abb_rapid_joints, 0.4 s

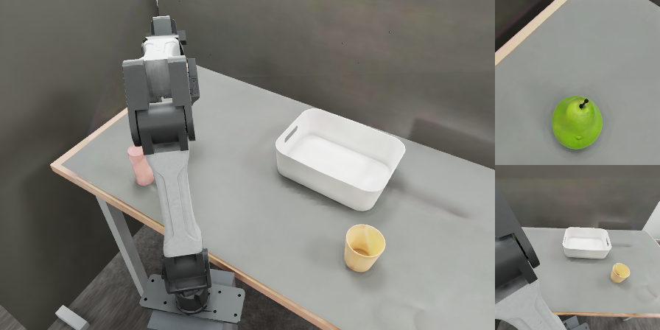R joints 19 110 92 -34 0 0, 453 160 124, 59 21 -78, 33 -94 0, 74. Camera -315 -168 721, 69 13 -71, 18 -98 0
MoveAbsJ [19.5,109.9,92.4,-33.6,0.1,0.0], vmax, fine, tool0;
g_MoveTo 73.8;

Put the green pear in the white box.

MoveAbsJ [19.6,116.2,96.3,-31.2,0.3,0.1], vmax, fine, tool0;
